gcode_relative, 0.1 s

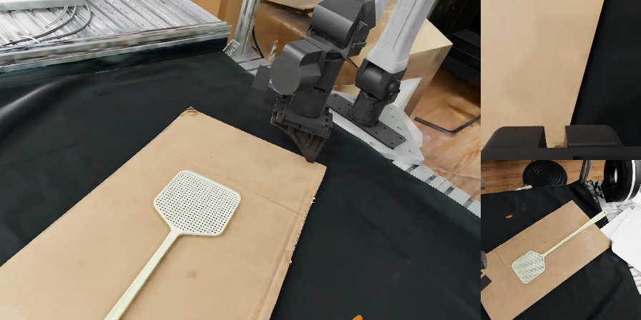R 229 30 24, 1 0 -100, -82 -57 -1, 0. Camera 797 283 445, -64 -46 -62, -70 67 23

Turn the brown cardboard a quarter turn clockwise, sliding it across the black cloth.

G91 G1 X-2.1 Y-7.0 Z0.0
